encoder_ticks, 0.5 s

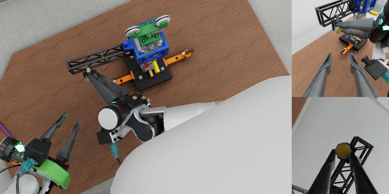R joints -45 -4 73 17 -73 19 45, 327 66 164, 93 35 -9, -12 54 83, 21. L joints -66 70 -101 -16 -63 -2 -24, 270 141 183, 59 -76 -26, -79 -61 0, 26. Camera 151 45 817, 15 -8 -99, -45 -89 0
1535,1998,2884,2239,1217,2266,2564,21,1301,2849,897,1869,1333,2027,1771,26

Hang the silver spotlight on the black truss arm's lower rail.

1541,1972,2888,2206,1219,2272,2560,0,1301,2849,897,1869,1333,2027,1771,26
